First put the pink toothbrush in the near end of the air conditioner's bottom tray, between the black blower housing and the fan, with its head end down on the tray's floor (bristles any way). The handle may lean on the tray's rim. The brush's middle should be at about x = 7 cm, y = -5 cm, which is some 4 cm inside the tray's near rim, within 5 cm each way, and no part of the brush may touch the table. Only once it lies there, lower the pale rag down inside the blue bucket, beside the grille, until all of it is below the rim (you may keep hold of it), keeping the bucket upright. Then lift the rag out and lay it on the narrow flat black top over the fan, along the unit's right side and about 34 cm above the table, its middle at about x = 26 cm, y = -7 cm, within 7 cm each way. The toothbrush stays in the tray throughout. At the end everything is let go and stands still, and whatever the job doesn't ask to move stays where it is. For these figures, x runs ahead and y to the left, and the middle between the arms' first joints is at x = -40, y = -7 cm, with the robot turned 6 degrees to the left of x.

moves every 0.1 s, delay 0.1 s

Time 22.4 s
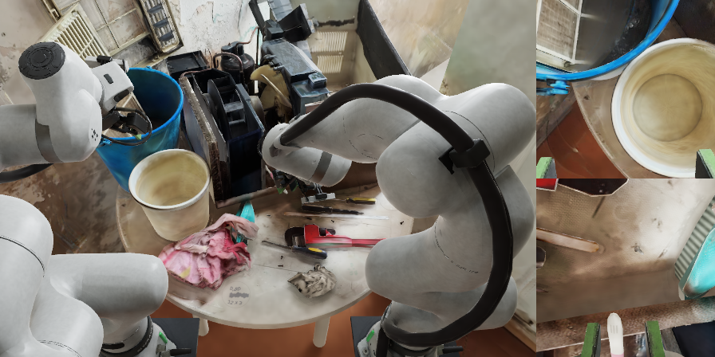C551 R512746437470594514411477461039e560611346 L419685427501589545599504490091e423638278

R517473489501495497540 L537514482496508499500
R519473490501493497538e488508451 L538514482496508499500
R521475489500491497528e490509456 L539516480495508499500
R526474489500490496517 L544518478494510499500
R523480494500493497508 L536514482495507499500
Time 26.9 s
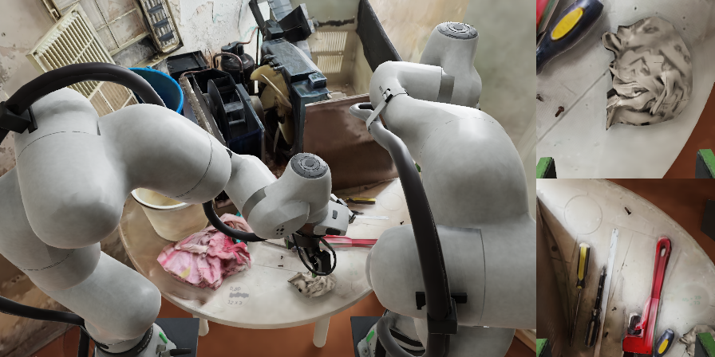C551 R583704427502600505516505401091e557619308 L523750383502600499559498419091e439611343

R514501509501500497500 L519513499
R514501509501500497500 L516511499499501500500
R511502508 L514509500
R507503506 L513508500
R503503505 L513507500500501499500
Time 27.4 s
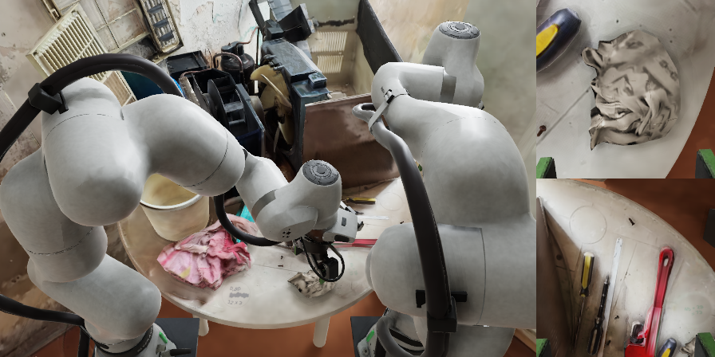C551 R586704429504600507516506402091e558619308 L527754382501600497558497418091e443612350

R501502504 L513507499
R500500502 L511505500
L509503500
L507501501
L506500501
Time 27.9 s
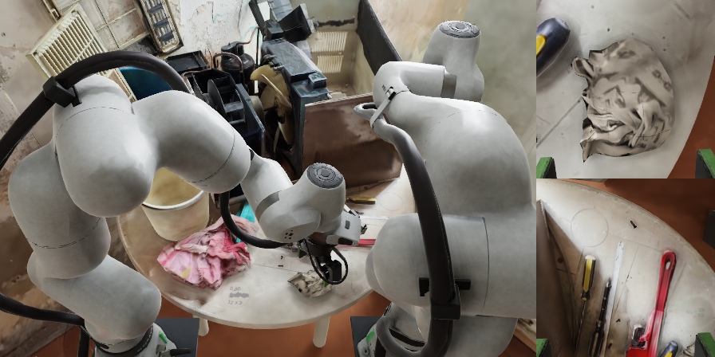C551 R587704430504600506517505402091e558618310 L528756382502600496557496418091e445613354

L506499502
L505499501
L503500501
hold
hold
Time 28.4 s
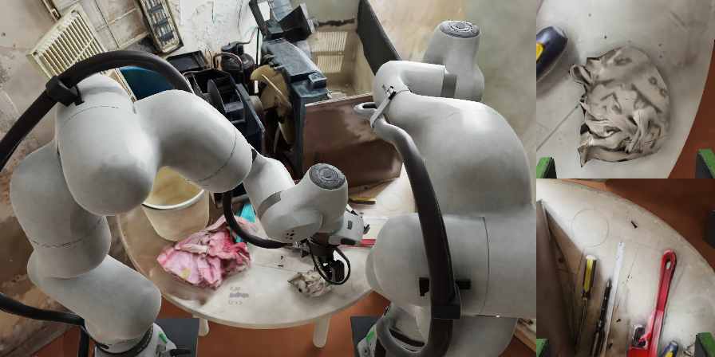C551 R587704430504600506517506402091e558618310 L530756382502600497557496418091e446614354

hold
hold
hold
hold
hold
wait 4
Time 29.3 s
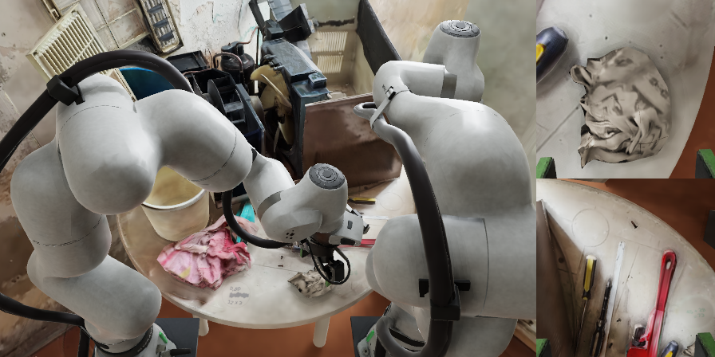C551 R587704430504600506517506402091e558618310 L530756382502600497557496418091e446614355

hold
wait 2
L500514501500501501500
L499528502
L500528501
L500534499
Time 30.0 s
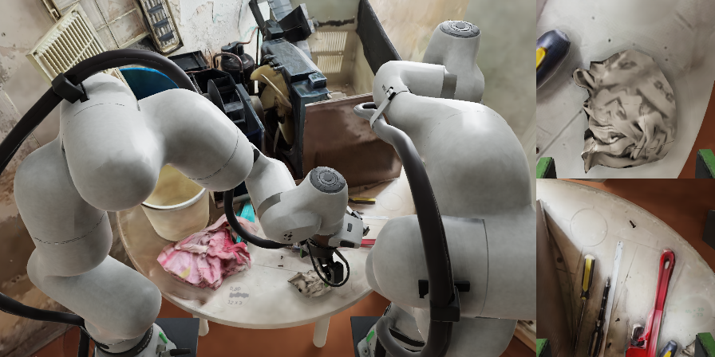C551 R587704429504600506516505402091e558618310 L530759383502600499556498417091e447615357

L501534498
L502529498
L503526498
L504522498
L504519499
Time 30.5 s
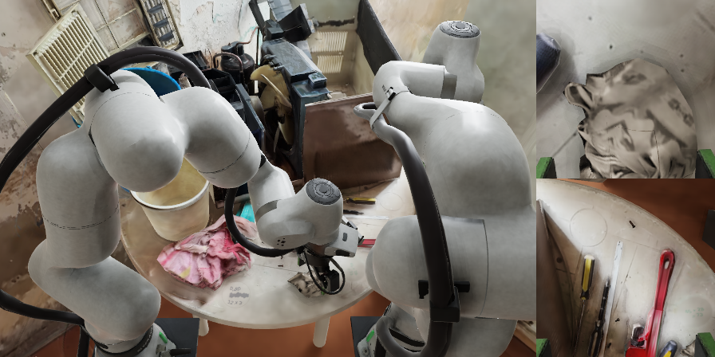C551 R587704429504600506516505401091e558618310 L529769383502600497556497417091e452619366

L503514499
L502512500503500503500
L501511501506500505500
L502510500508500506500
L501508499509499506500
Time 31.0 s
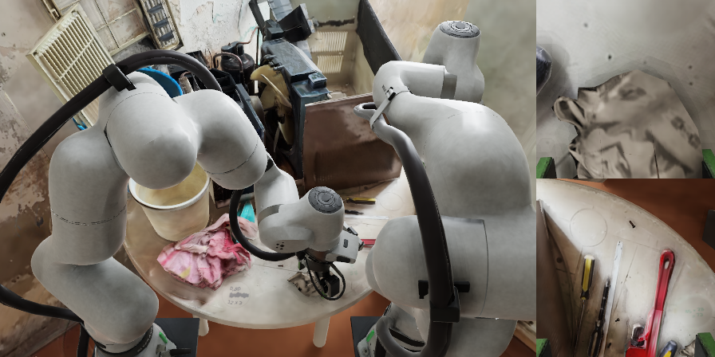C551 R587704429504600506516505401091e558618310 L529774383500600500556500417091e456622369

L499505500509499507500
L497502502507499507481
L497500504505499505481
L497498505503499504477
L496498504502499504486
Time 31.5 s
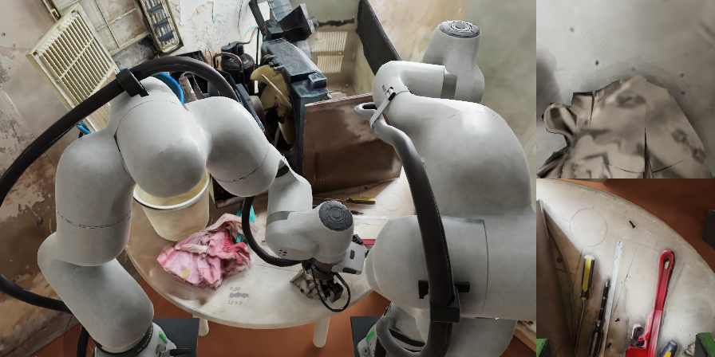C551 R587704429504600506516505401091e558618310 L531775382497600507556508417074e459622367

L494500501501500504487
L494500499501500504492
L494500499500500503484
L494500498500500503487
L494500498500500503460
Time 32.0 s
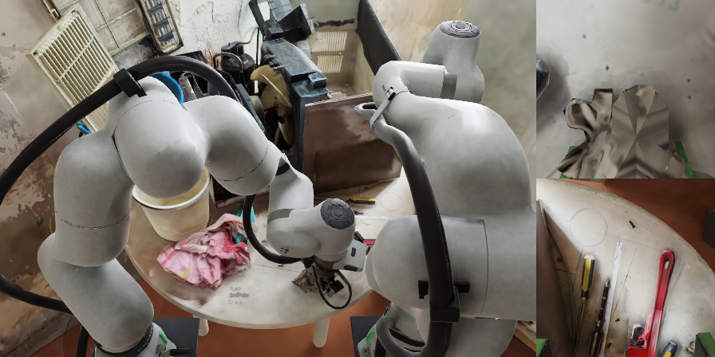C551 R587704429504600506516505401091e558618310 L531774383496600508556509418060e459622366

L494500498500500503460
L494500498500500503460
L494500498500500503490
L494500498500500503490
L495500498
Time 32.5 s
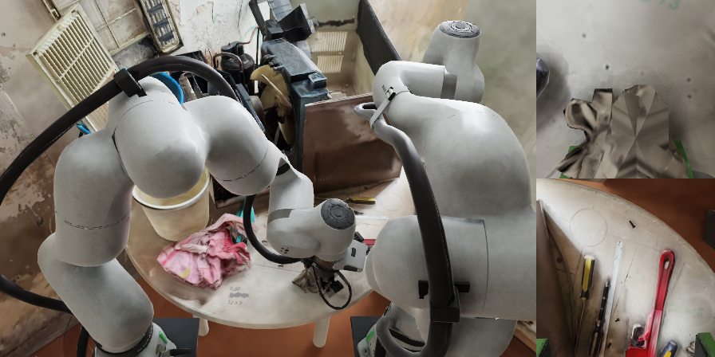C551 R587704429504600506516505401091e558618310 L531774383496600508556509418060e459622366

L495500499
L496500499
L497500500
L497500500
L498500501
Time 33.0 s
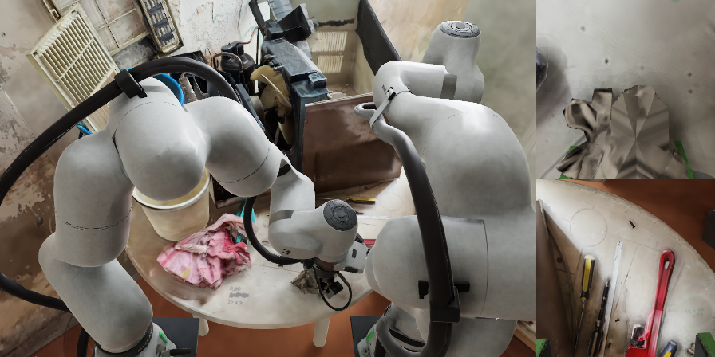C551 R587704429504600506516505401091e558618310 L530775383494599508556510418060e459622365

L498500501
hold
hold
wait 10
L499484501499502499490
L497468502498504498490
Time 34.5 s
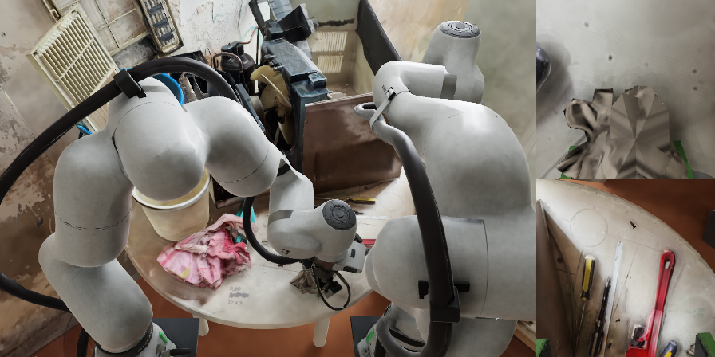C551 R587704429504600506516505401091e558618310 L529774383493599508556510418059e457621364

L493449505497508497490
L489434509496511496490
L481424514497515496490
L473421517498517497490
L465423519500518498490
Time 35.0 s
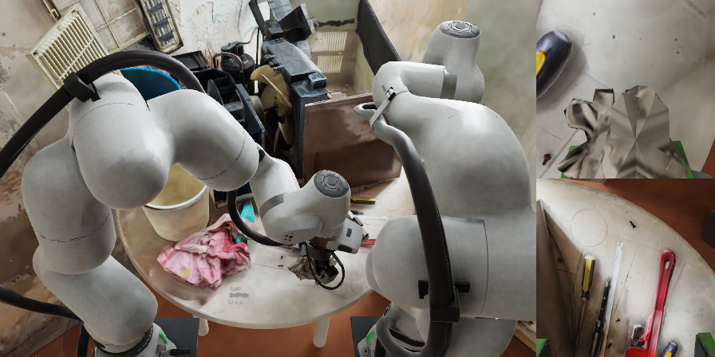C551 R587704429504600506516505401091e558618310 L527758385498600499546501411059e447615355

L461426519501519498490
L458429520501519499490
L456431522502519499490
L456432523502518499490
L457433522501518499490
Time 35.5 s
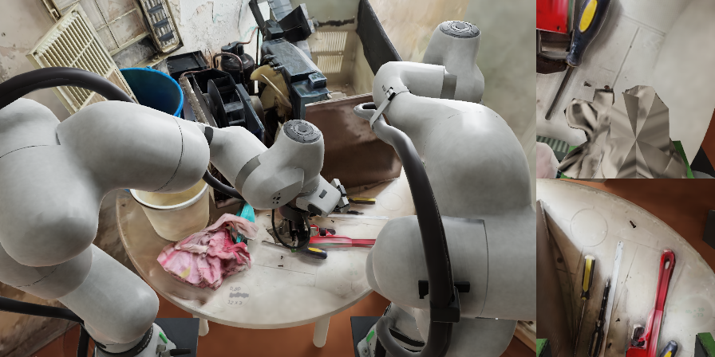C551 R587704429504600506516505401091e558618310 L512733393498600498524499403059e429610333

L458433520501518499490
L460434519501518499490
L461434521501518499490
L461433523501518500490
L458438530502518501490
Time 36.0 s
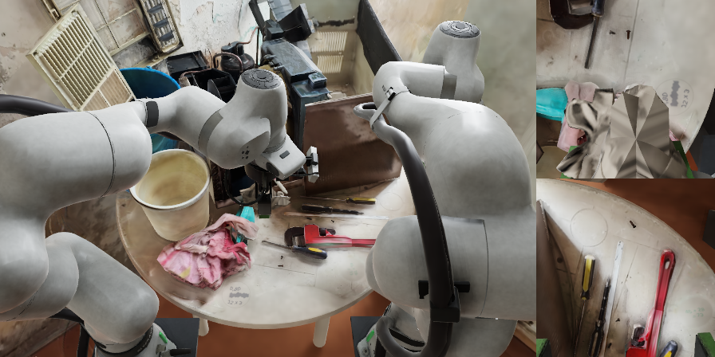C551 R587704429504600506516505401091e558618310 L496711400501600498501498400059e415612319

L455444535502519502490
L456457539502517503490
L458468540502516504490
L461475541502515504490
L463480541502514504490
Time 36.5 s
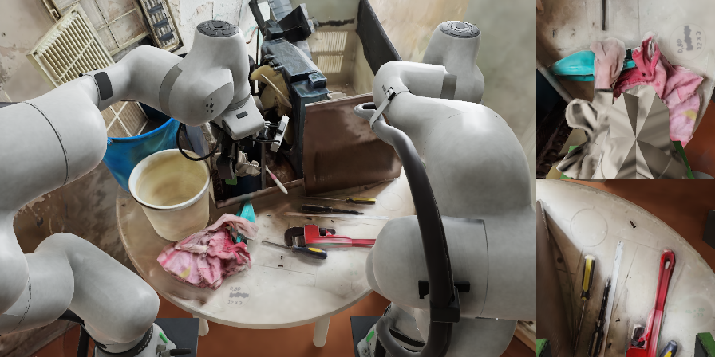C551 R587704429504600506516505401091e558618310 L481695410502600498478499402059e409615315

L463482542502514504490
L462483544501513505490
L471487536501509505490
L471487537501509505490
L470487539501511505490
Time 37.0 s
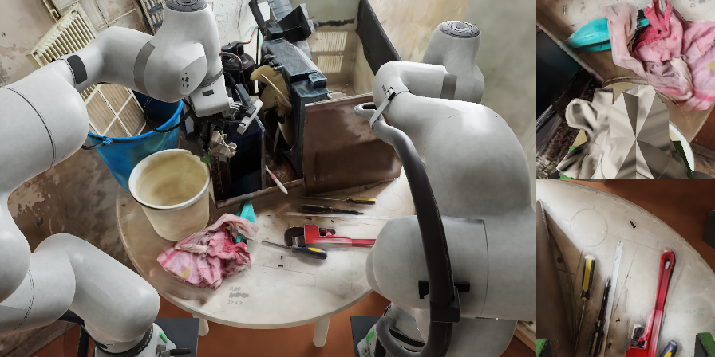C551 R587704429504600506516505401091e558618310 L469690421503600499462500408059e408614317

L464486543501512505490
L470488537501509505490
L469489538501508506490
L467490540501509506490
L463490545500510506490
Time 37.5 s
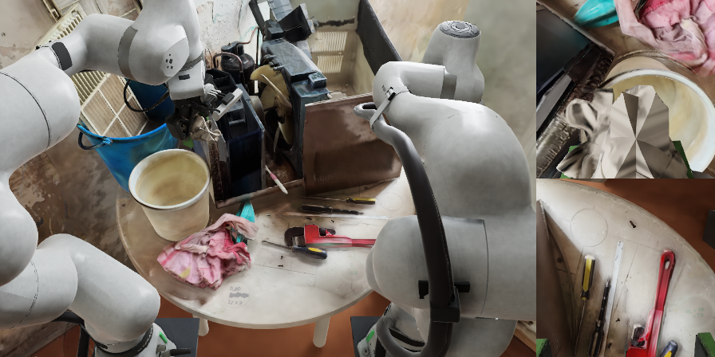C551 R587704429504600506516505401091e558618310 L459688430503600500449502414059e408613321

L469491538500507506490
L468493540500506506490
L467495542500506506490
L463496546501507506490
L469496540501505506490
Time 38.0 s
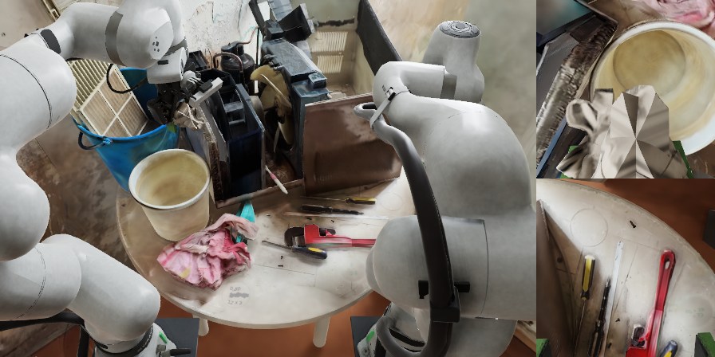C551 R587704429504600506516505401091e558618310 L450687440503600499440502420059e410611327

L468497542501505506490
L467497545501506506490
L463498550502507506490
L468498544502505506490
L467499546502505506490
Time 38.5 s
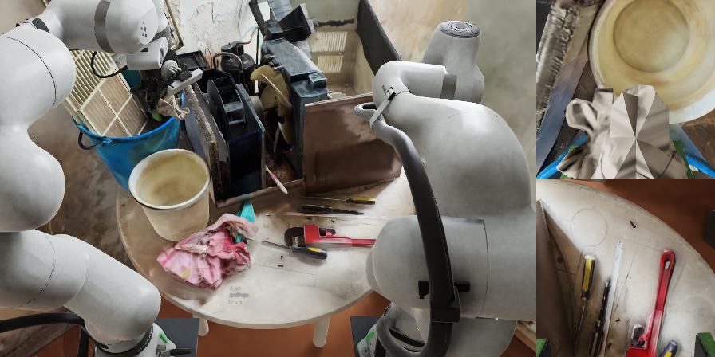C551 R587704429504600506516505401091e558618310 L440688450504600498433501426059e412610334

L466499548503505506490
L463499553503506506490
L469499545502504506490
L469503546502505505490
L471506546502505505490
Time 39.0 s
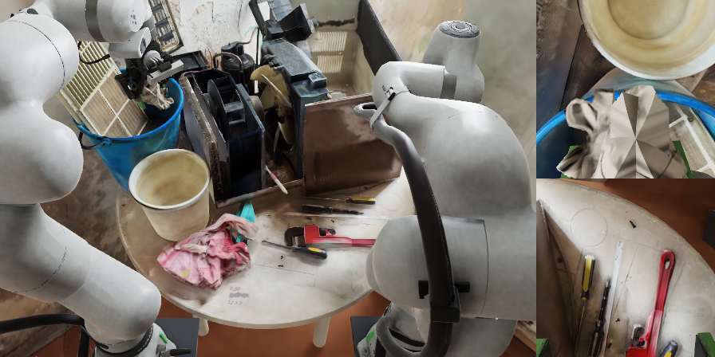C551 R587704429504600506516505401091e558618310 L430689461502600499427500431059e415610343

L471508547502505504490
L477506540502503504490
L481509535502502503490
L485510531502501503490
L487511528502500503490
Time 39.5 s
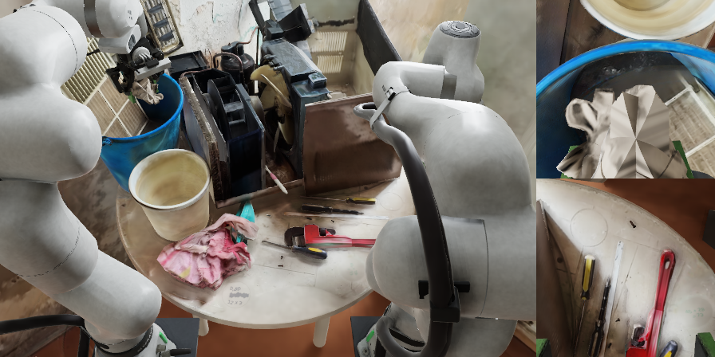C551 R587704429504600506516505401091e558618310 L422693469500600499423500436059e418610351

L487511526502500503490
L489509524502500503490
L489507523502500503490
L490506522502499503490
L490505522502499503490
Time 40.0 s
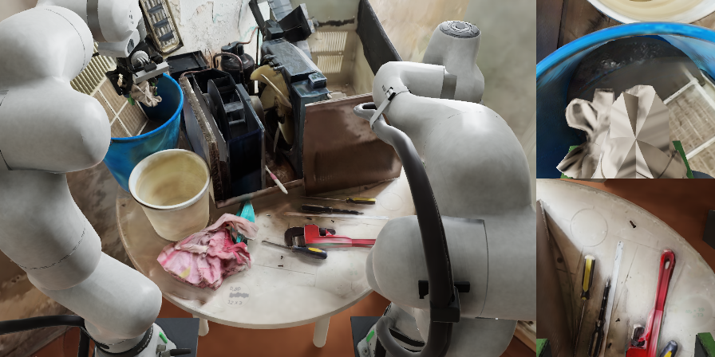C551 R587704429504600506516505401091e558618310 L420697472500600498422499437059e420611355

L490506522502499503490
L491504521502500502490
L492502520503500502490
L492500518503499503490
L493498517503499503490
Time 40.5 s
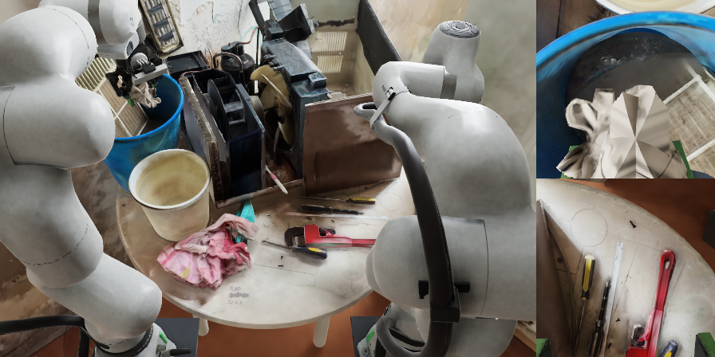C551 R587704429504600506516505401091e558618310 L419699474500600498422499438059e421611357

L493498516502499503490
L493498516502499503490
L494499514502499503490
L496500510
L498500506
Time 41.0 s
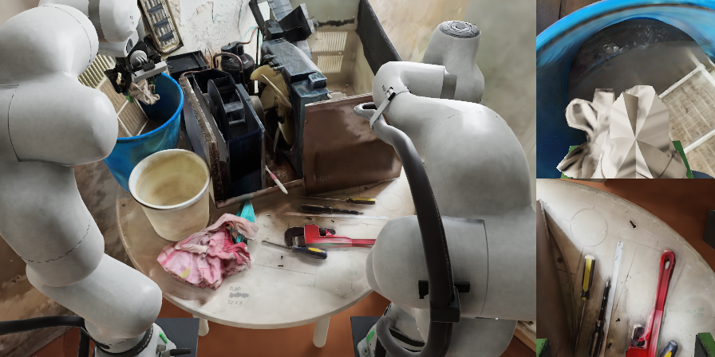C551 R587704429504600506516505401091e558618310 L418699477499600501422500437059e421611358

L499500502
hold
L499499498
L499499497
L499499497
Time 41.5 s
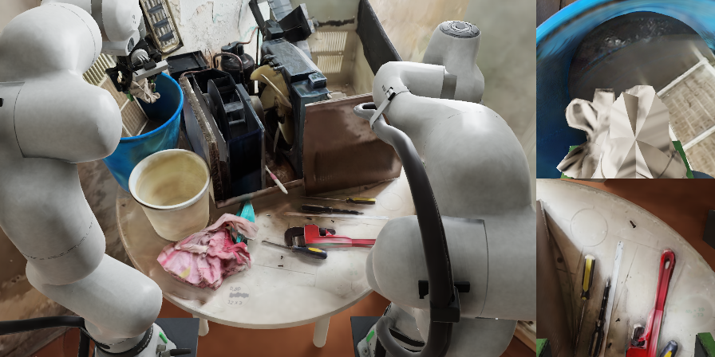C551 R587704429504600506516505401091e558618310 L418699479498600501422499437059e422612360

L499499497
L500499497
L500499497
L501499497
L501499497
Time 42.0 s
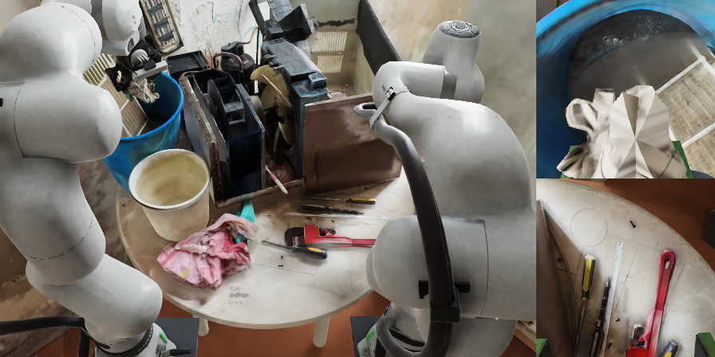C551 R587704429504600506516505401091e558618310 L417699479497600501422498437059e422612360

L501499497
L500500497
L500501497
L500501497
L500501498
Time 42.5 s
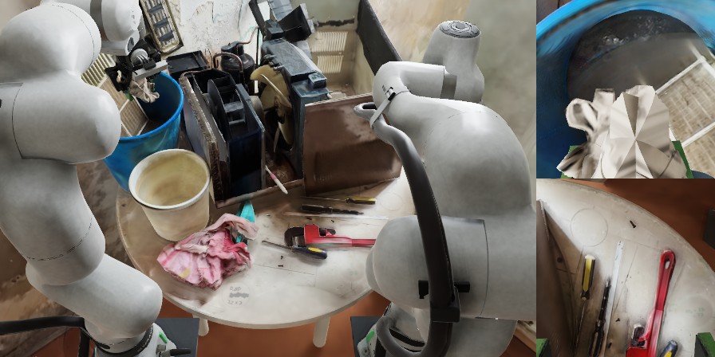C551 R587704429504600506516505401091e558618310 L417699478497600501423499437059e422611359

hold
hold
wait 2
L500515501
L500530501
L500536502499500500490
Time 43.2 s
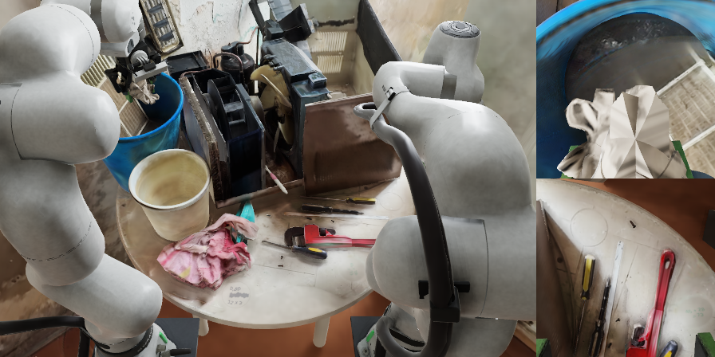C551 R587704429504600506516505401091e558618310 L417700478498600501423499437059e422611359

L500544503
L500548505
L500543507
L501543507
L502539507
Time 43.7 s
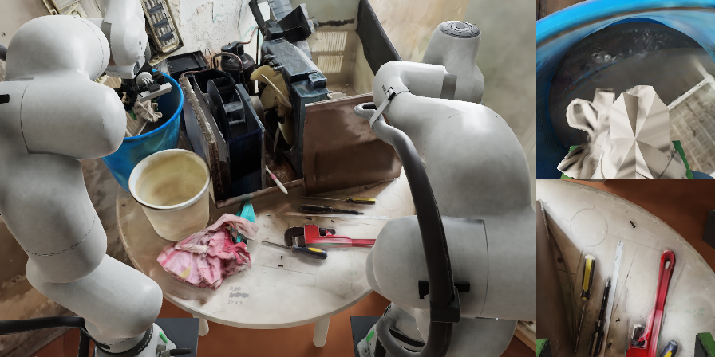C551 R587704429504600506516505401091e558618310 L417715476496600499423496437059e423612362

L503535507501499497490
L502528507500500497490
L502524507500500497490
L502521508501501497490
L502519508501501497490
